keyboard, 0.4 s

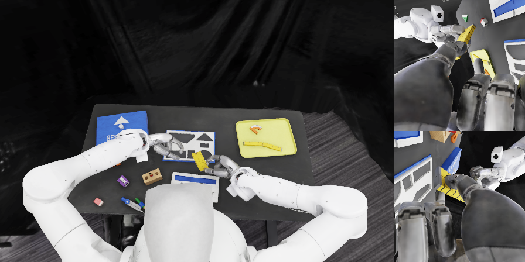R 37 1001 300, -89 46 -2, -24 -49 -84, 9, tips -40 -87 194, -39 -102 193, -22 -77 99, -3 -78 93, 16 -85 82. L -77 962 342, 67 55 -50, 23 49 84, 25, tips -48 75 197, -48 107 195, -28 75 100, -8 77 94, 9 86 86. Camera 1154, 0 90 43, 100 0 0

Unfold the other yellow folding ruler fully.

R> a17 r6 s1 i3 e6 j9 x9 L> a13 f6 s8 k3 q4 l10 z2
